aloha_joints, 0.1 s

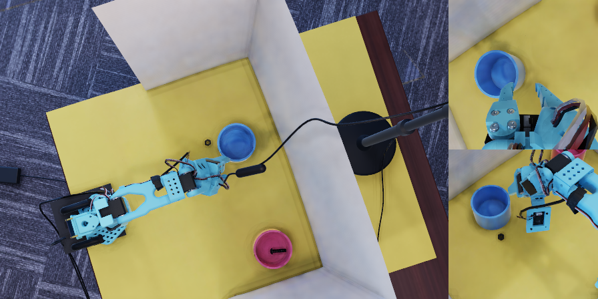R joints -3 -5 7 56 60, 262 21 91, 45 3 -89, -41 -88 -23, 27. Camera 247 -32 1494, 2 6 -100, 95 -30 0
[-0.052, -0.081, 0.130, 0.979, 1.055, 0.24]

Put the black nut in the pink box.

[-0.189, -0.005, 0.040, 1.083, 0.869, 0.24]
